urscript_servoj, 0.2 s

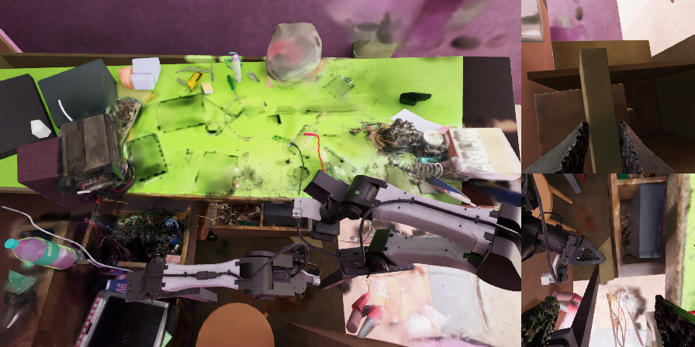R joints 53 62 39 -54 -6 -25, 108 -141 74, 6 23 -97, 97 -22 1, 80. L joints -96 166 63 74 -54 67, 91 -132 -158, 74 -59 -31, -23 20 -95, 28. Camera -111 24 839, 46 -3 -89, -10 -99 -2
servoj([0.9176, 1.0772, 0.6834, -0.9450, -0.0985, -0.4295]) # right
rq_move(38) # right
servoj([-1.6732, 2.8964, 1.0987, 1.2916, -0.9357, 1.1680]) # left
rq_move(178) # left

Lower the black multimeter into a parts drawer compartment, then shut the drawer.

servoj([0.9243, 1.0789, 0.6960, -0.9841, -0.0809, -0.4524]) # right
rq_move(37) # right
servoj([-1.5577, 2.9164, 1.1290, 1.3444, -0.8308, 1.2454]) # left
rq_move(255) # left
